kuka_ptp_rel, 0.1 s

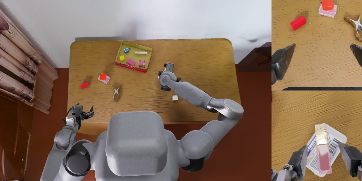R joints -16 44 -41 99 111 -15 67, 540 -216 63, 49 -11 -86, -23 -97 0, 53. L joints 122 -55 -53 -135 -34 25 3, 306 303 153, 75 -16 -64, -21 -98 0, 88. Camera -11 1 1405, 31 0 -95, -2 -100 0

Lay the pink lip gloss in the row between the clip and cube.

R: PTP_REL {A1 -0.05, A2 0.16, A3 -0.08, A4 -0.35, A5 -0.17, A6 0.04, A7 -0.23}
R: GRIP(49.8)
